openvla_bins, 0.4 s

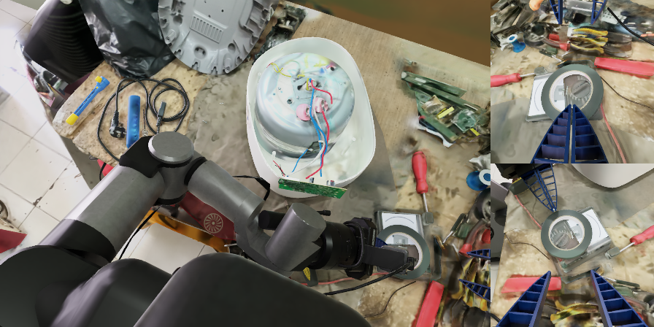R 454 212 600, -51 1 86, 48 -83 29, 54. L 306 192 657, 83 21 51, -15 98 -17, 2. Camera 769, 0 -33 -95

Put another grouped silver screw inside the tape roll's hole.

128 128 128 128 128 128 138 157 132 148 126 142 123 0
